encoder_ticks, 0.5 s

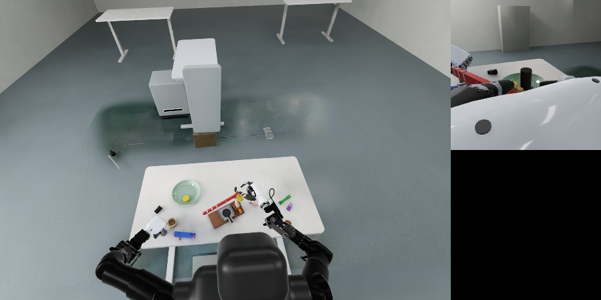R joints 36 -22 41 88 -68 -23 -18, 504 -62 233, 34 94 -1, 94 -34 1, 28, tips -26 117 186, -32 169 206, -38 125 157, -59 130 148, -79 136 140. L joints -56 58 28 -69 105 33 -6, 364 423 38, 1 0 -100, 87 -50 1, 13, tips 10 121 196, 12 169 202, 23 127 151, 45 133 146, 66 138 140. Camera -45 34 1238, 65 -2 -76, -5 -100 -2
2454,1801,2511,3053,1275,1785,1838,28,-26,117,186,-32,169,206,-38,125,157,-59,130,148,-79,136,140,1416,2713,2365,1259,3247,2428,1977,13,10,121,196,12,169,202,23,127,151,45,133,146,66,138,140

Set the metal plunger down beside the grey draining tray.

2454,1801,2511,3053,1275,1785,1838,32,-26,117,185,-32,168,206,-38,125,157,-59,130,148,-79,136,140,1379,2764,2359,1205,3261,2392,1967,0,10,121,196,12,169,202,23,127,151,45,133,146,66,138,140
